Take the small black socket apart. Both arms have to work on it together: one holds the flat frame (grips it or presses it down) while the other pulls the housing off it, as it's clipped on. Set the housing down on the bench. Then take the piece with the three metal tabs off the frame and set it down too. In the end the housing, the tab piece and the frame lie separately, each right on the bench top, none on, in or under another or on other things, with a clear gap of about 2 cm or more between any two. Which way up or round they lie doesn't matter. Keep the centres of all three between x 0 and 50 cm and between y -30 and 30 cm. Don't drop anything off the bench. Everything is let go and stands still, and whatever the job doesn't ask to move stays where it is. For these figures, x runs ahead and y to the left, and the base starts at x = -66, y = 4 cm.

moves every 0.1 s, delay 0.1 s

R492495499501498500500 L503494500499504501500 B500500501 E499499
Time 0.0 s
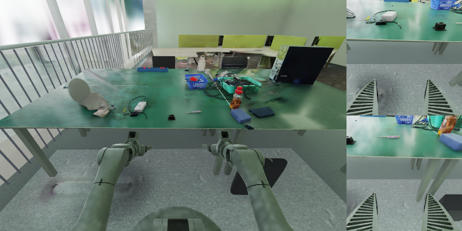C533 R561662409502563578600499499119e552605261 L450663408502564576600497499118e437605262 E500533

R483490497502497500500 L506488500499508501500
R470483493502495501491 L510477502498513502489
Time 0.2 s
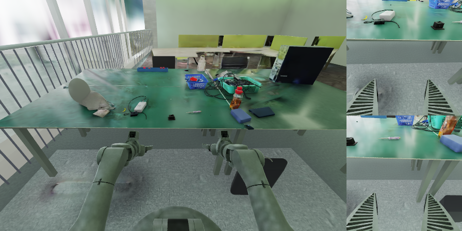C533 R558659409500561579600499501119e551606260 L451661407506565575600498494118e434604263 E500533

R462479491503493501491 L513471502497517502489
R458476490504492501490 L511466503497518503486
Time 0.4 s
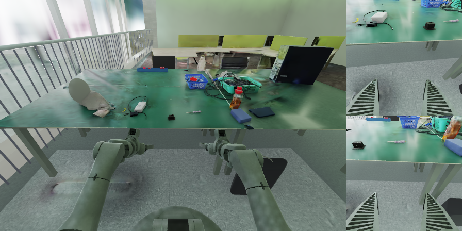C533 R552656408497560580600500504112e551606259 L454658407512567573599498485110e430603265 E500533

R459477490503492501495 L509466503498518504492
R460477490503493500491 L510466503498518503487
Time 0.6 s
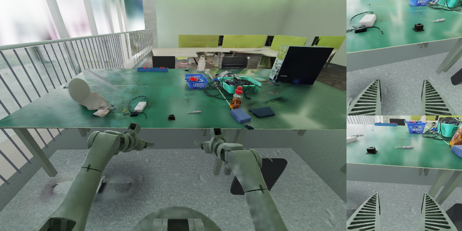C533 R544651407492558581600500510105e550606256 L458652407521569569596499472101e423598270 E500533

R461476490504493500494 L509466503498518503492
R461477490504493501491 L508465504498518504488
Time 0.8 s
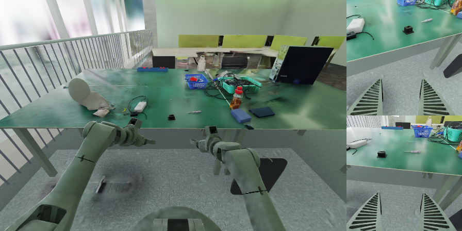C533 R535645405487555582599500515099e550606254 L461646406529571565591500460092e416593275 E500533

R461477490503493501494 L507466504497517504492
R460477491503492501490 L506465505498517504487
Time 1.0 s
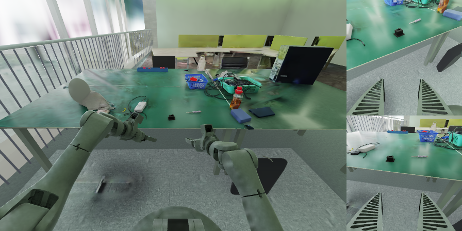C533 R525639403482552583598501521091e549606252 L465639406537573557583500445081e408583283 E500533

R460476491504492500494 L507464506498517503492
R460475491504493500491 L508463507498518503488
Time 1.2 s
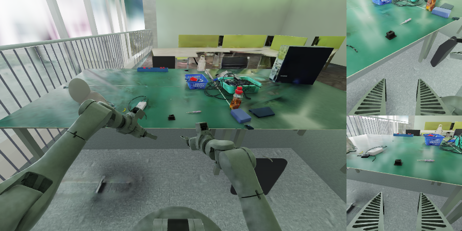C533 R517634401476550584596501527084e549607251 L468634405543576549576500434073e404575289 E500533

R460476491503493501494 L508461508499518503492
R461475492503493501500 L508459509499517503500
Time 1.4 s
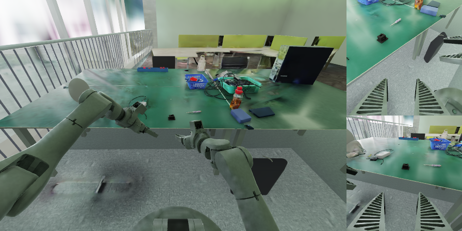C533 R508629399472548583595501532078e548606251 L471629405547578541566500425065e402566295 E500533

R460473493504493501500 L509459508499517502500
R461473493504493501500 L509459509499517502500
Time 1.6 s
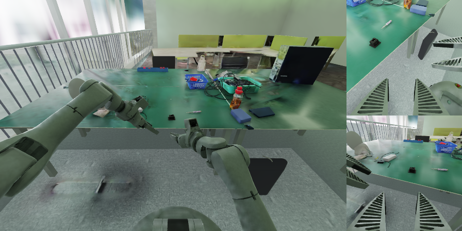C533 R500624397467545583593501536078e547606251 L474623404551579533556498417065e402557300 E500533

R463475493504493500500 L508461509500516502500e508450526
R479485497503496500500 L505472509501509501500e505466516
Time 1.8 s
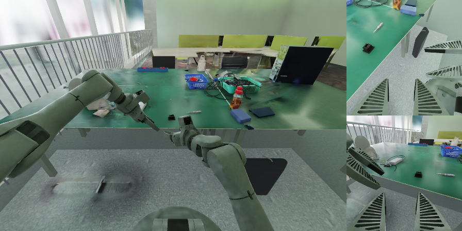C533 R492619395463543582591500541078e547606251 L476618404553581524545497411065e403549305 E500533

R494494500 L498481510502502500500
L499494503
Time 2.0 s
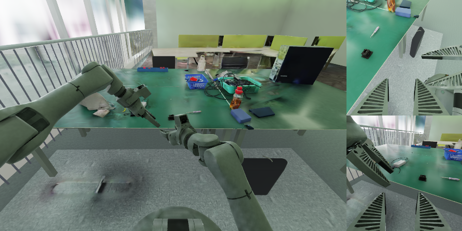C533 R491618395462542582591500542078e546606252 L476614406554581525544499410065e404545307 E500533

hold
hold
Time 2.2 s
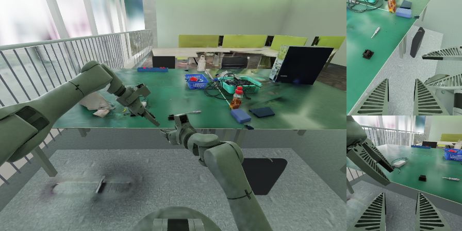C533 R491618395462542582591500542078e546606252 L476613407554581525544499410065e404544307 E500533

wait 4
B505502496
B509505493
B513507490
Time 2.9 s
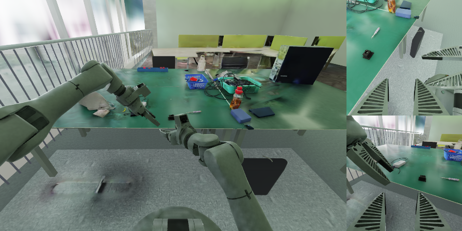C533 R491618396462542583591500542078e546606252 L476613407554581525543499410065e404544308 E500533

B517510489
B519511488
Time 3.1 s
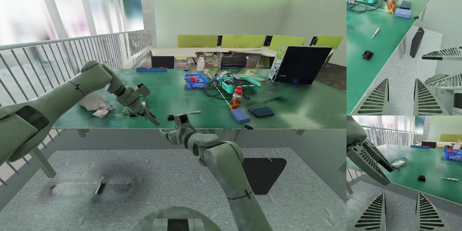C533 R491618396462542583591500542078e546606252 L476613407554581525543499410065e404544308 E500533

B519511488
B520511487
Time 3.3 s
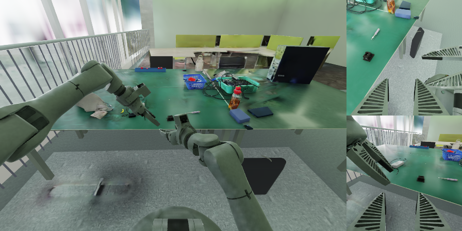C532 R494611398462542582591500542078e550600255 L478606409554581525544499410065e407538309 E500533

B520511487
B520511487
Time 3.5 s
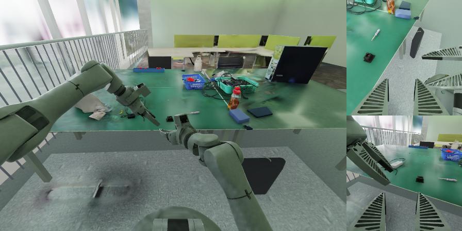C532 R492615401464542583592500539078e544603256 L477610413555581523541499409065e403541315 E500533

B520512487
B519512488
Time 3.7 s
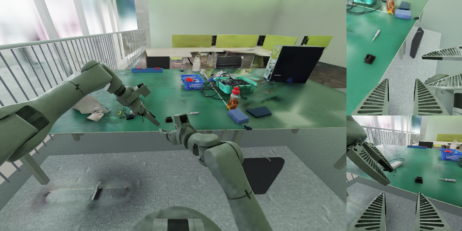C533 R489615399463542583591500540078e543603255 L474610411554581524542499409065e401541312 E500533

B519512488
B519512488
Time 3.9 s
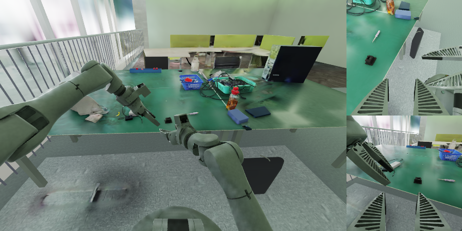C533 R489615399463542583591500541078e543603255 L474610411554581524542499409065e401541312 E500533

B519512487
B520511487
